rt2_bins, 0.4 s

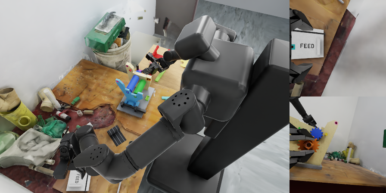R 389 -226 90, 38 91 17, 30 5 -95, 27. L 397 531 84, -17 48 -86, 89 44 7, 85. Camera -1 540 1028, 25 -52 -82, -90 -44 0

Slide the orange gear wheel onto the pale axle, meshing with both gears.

0 129 128 128 128 128 128 255 128 128 128 128 128 128 53
